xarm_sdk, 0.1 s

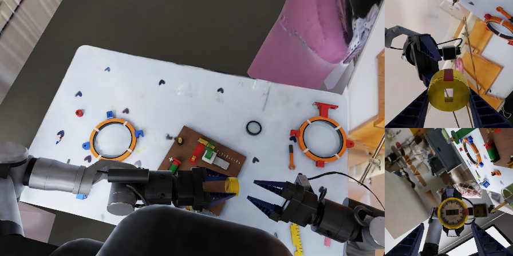R 265 -152 236, 23 96 -13, -52 1 -85, 64. L 261 -89 230, 23 -96 -17, 83 28 -47, 52. Camera 140 -12 915, 36 8 -93, 23 -97 0
right.set_servo_cartesian([264.8, -152.3, 235.8, -98.8, 30.1, -17.8])
right.set_gripper_position(525)
left.set_servo_cartesian([260.7, -88.8, 230.3, -109.6, 59.7, 176.2])
left.set_gripper_position(425)

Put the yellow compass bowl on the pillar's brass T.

right.set_servo_cartesian([264.1, -152.3, 235.7, -98.6, 29.7, -17.7])
right.set_gripper_position(526)
left.set_servo_cartesian([266.4, -92.8, 230.4, -108.0, 60.1, 177.6])
left.set_gripper_position(89)
